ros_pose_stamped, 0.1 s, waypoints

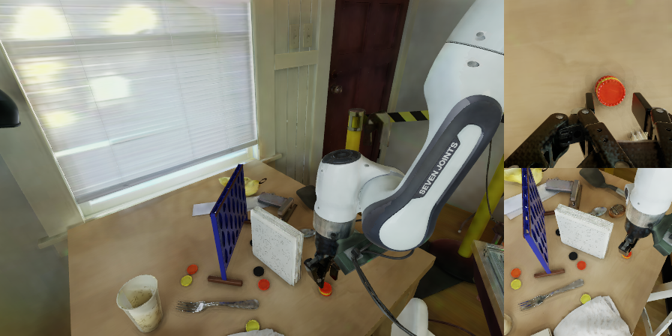R 478 77 46, 0 2 -100, 58 82 2, 43. Camera 429 522 601, 42 -78 -47, -89 -45 -7
pose: {position: {x: 0.4776, y: 0.0769, z: 0.0463}, orientation: {x: -0.302, y: -0.953, z: -0.011, w: 0.005}}
gripper: {position: 0.0429}

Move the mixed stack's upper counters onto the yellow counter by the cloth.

pose: {position: {x: 0.4830, y: 0.0768, z: 0.0459}, orientation: {x: -0.305, y: -0.952, z: -0.002, w: 0.002}}
gripper: {position: 0.0427}
